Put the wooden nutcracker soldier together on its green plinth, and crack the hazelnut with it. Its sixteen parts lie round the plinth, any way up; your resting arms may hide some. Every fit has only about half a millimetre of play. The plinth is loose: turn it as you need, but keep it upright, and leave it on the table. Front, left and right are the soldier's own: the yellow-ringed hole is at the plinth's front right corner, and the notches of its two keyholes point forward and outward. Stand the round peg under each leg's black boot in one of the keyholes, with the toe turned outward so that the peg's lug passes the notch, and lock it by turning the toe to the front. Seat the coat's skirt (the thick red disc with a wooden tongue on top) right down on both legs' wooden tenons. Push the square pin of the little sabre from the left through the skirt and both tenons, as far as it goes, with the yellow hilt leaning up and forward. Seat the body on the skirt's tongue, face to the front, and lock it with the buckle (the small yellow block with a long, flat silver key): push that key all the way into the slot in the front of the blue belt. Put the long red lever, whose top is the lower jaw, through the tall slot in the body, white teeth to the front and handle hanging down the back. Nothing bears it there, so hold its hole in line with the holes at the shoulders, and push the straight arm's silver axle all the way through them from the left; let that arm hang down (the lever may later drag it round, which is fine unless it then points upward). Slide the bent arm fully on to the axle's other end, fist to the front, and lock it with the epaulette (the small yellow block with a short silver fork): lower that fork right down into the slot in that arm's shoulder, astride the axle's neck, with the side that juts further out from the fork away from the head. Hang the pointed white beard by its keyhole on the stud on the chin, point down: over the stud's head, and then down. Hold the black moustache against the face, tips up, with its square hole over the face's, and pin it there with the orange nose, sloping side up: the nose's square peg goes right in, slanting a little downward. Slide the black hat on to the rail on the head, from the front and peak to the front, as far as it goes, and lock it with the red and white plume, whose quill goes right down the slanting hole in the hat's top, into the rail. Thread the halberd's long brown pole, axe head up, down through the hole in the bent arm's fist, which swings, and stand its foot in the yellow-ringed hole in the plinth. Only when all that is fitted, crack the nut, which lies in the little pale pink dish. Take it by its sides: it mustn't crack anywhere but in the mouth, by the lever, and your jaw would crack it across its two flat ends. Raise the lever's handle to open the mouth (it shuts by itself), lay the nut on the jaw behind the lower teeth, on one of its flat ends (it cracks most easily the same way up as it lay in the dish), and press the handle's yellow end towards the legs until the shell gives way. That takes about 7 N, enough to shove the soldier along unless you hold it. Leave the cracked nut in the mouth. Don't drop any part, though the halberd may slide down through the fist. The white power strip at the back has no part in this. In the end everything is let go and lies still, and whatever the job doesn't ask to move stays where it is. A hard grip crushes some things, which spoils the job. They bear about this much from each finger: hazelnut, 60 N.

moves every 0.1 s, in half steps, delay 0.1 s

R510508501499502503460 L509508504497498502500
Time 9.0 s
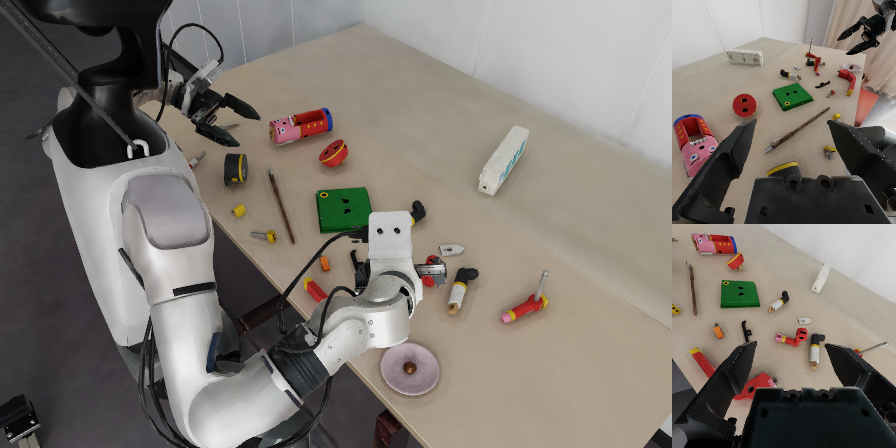C544 R524633372524549584596478485081e473620311 L458629445589535472469502405081e388621429

R517514502498504508460 L520516507494496506500
R536530502495510515475 L539532515488490512500
R548542502492514521494 L553544520484486516500
R539538500492512518500 L543540514486488515500
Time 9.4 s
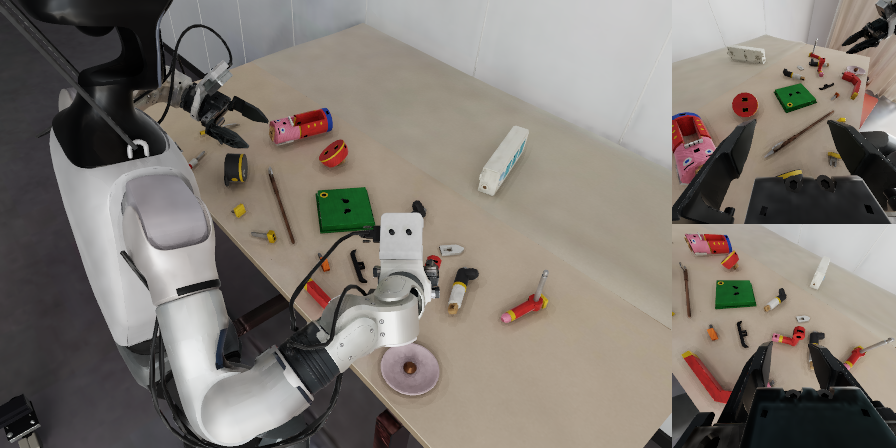C544 R529636373524551583597485481042e477620313 L465632447590536474474496404081e392622432

R538542494489514520500 L541546515484488516500
R543542494486514520500 L548550518482488517500
R547540493486516520500 L556548521482486517500
R529532490489510513500 L532538511487492514500
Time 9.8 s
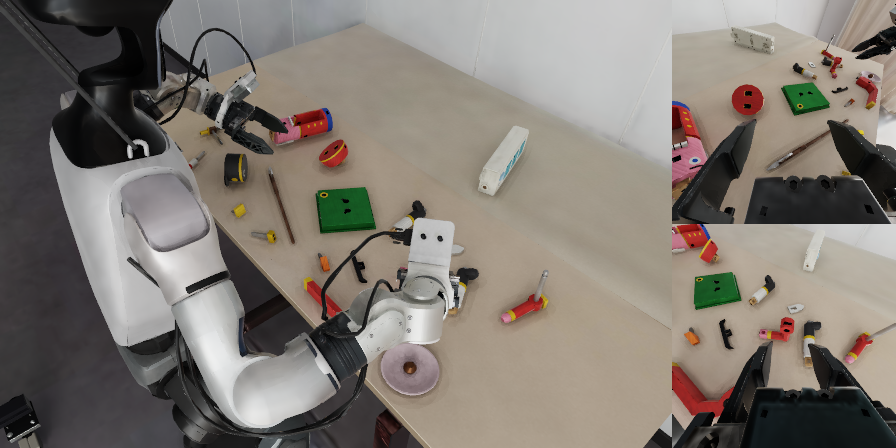C544 R536643373524558578597495474042e482620317 L474639450588541476481484403081e399624435

R523526489490510511500 L524532509491494512500
R524518490489508509500 L527528510492494509500
R525514492491508508500 L532524511492492509500
R520514491490508506500 L526522508493494508500
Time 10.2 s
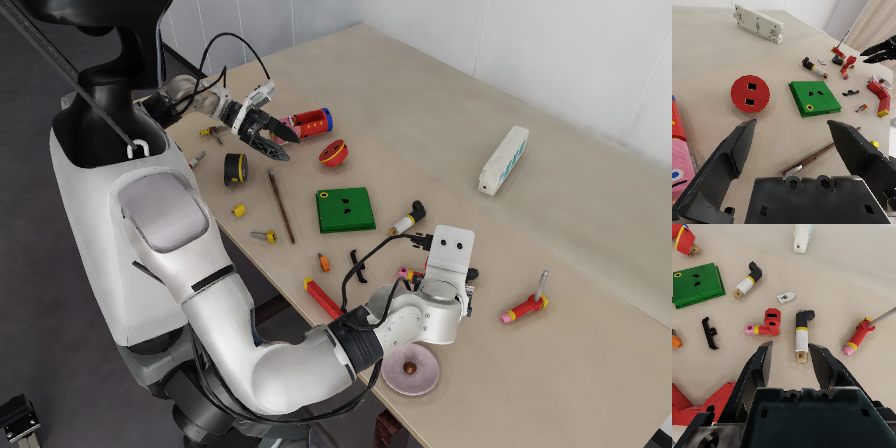C544 R540647372524564573595500469042e486619320 L478644451586545477487477404081e405625437

R517512493491506505500 L520516507495494507500
R516506495493506504500 L516512507496496505500
R515504494495504503500 L515508505
R513504495496504500500 L515506505498498504500
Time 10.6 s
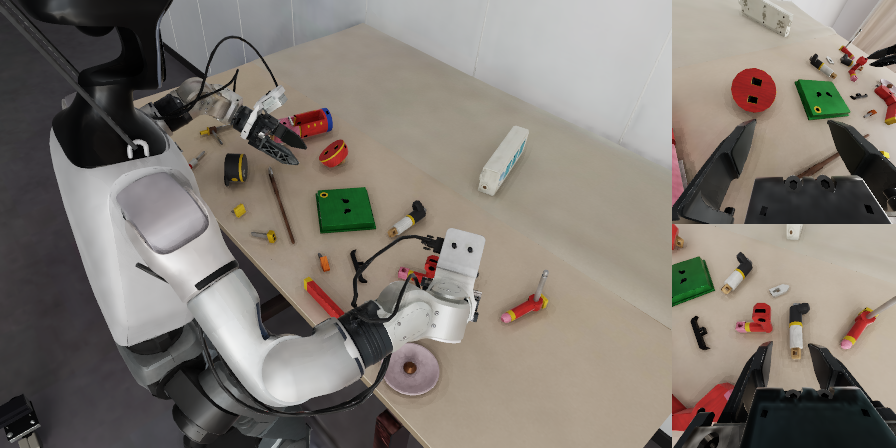C544 R542649371524567571594502467042e488618321 L481647452585547478490473404081e409626438

R513502495496504500500 L518504503
R514500496496504500500 L518506503497498502500
R512500497 L514504504
R508498498 L509498504
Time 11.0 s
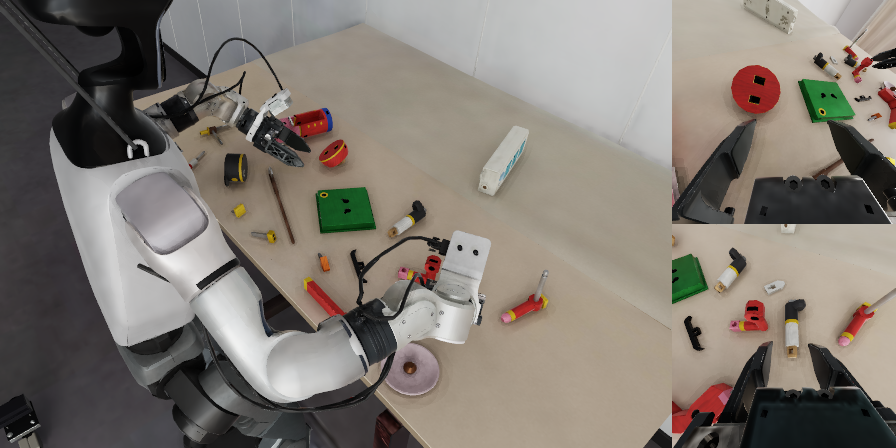C544 R543650371524568569593503464042e489618322 L483648453585548478492471405081e411626438

R506496499 L505494501
R504494500 L507494500
R504494500 L507492500
R505494501 L507492500
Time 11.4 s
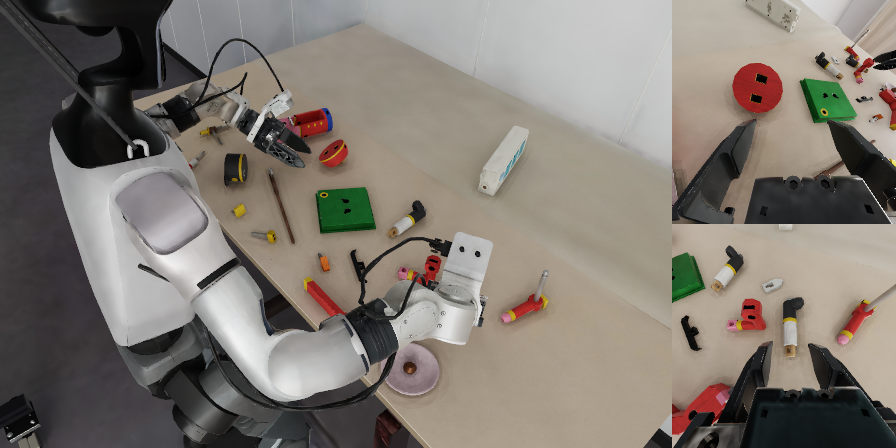C544 R544650370524569568593503464042e489618323 L483649453585549478493470405081e412626439

R504494502 L504494500
L502496499
hold
hold
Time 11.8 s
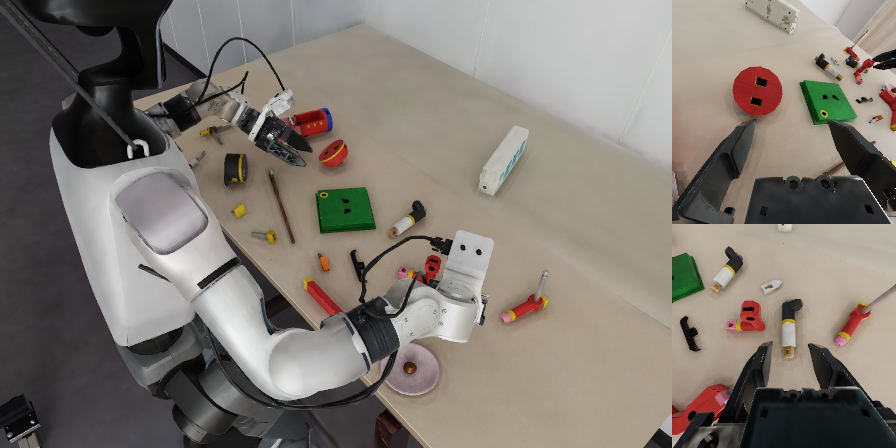C544 R544650371524569568593503464042e490618323 L484648453585548478493471405081e412626439

hold
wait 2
R502506508
R505514513
R508524518
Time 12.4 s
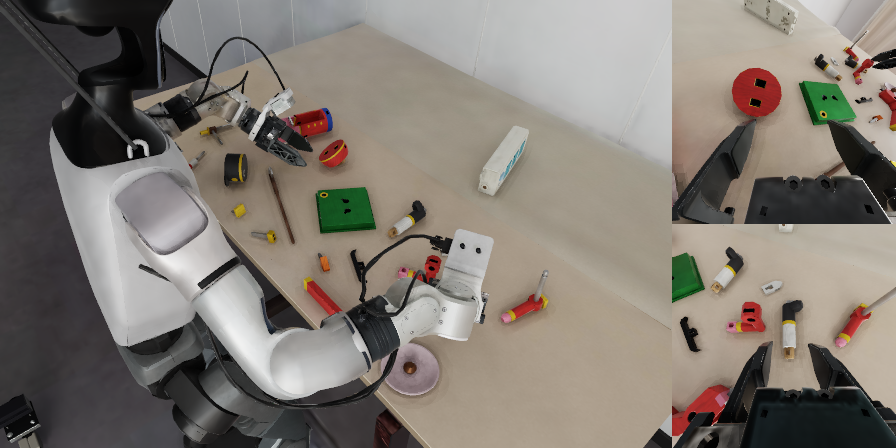C544 R544650371524569568593502464042e490618323 L484648453585548478492471405081e412626439

R508528518
R507526519500502500500
R504520511
R503516510
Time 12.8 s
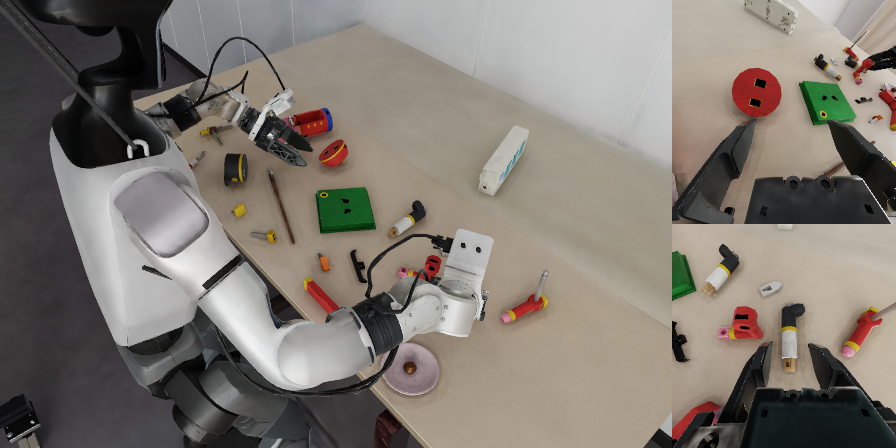C544 R546653375525569568593502464042e491619327 L484648453585548478492471405081e412626439

R503514510
R503516512
R503516512
R504516511
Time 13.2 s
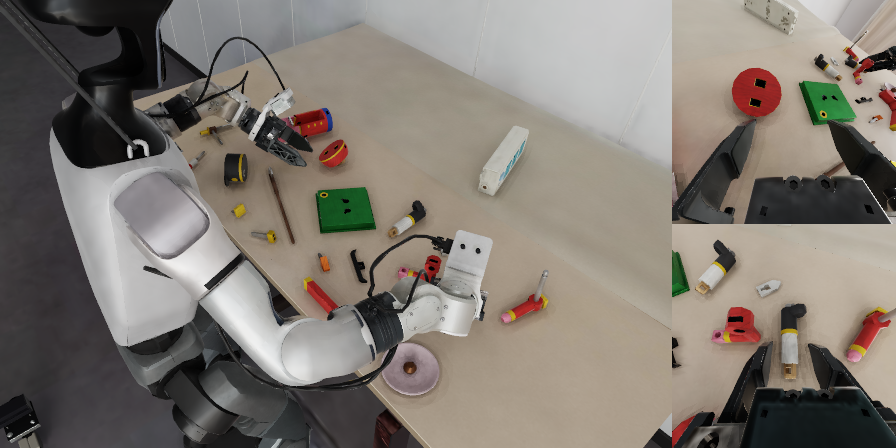C544 R546655376525569568593502464042e491620328 L484648453585548478492471405081e412626439

R503514510
R501510506
R499506505
R498504504500500500466
